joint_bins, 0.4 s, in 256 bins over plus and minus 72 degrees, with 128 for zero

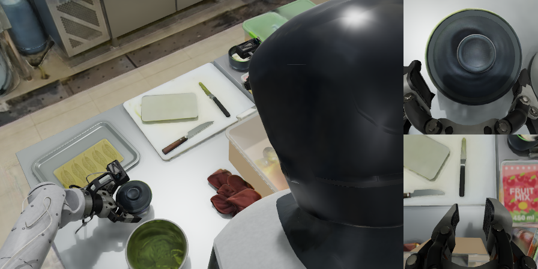R joints 2 -39 1 -95 -3 33 41, 595 -214 197, 69 15 -71, 21 -98 0, 35. L joints 32 -28 -15 -81 43 -52 -7, 414 245 45, 12 -70 -70, -97 -24 8, 116. Camera -78 218 969, 56 -23 -80, -37 -93 0

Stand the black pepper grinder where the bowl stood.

128 128 128 128 128 128 128 76 126 153 124 98 116 146 118 247
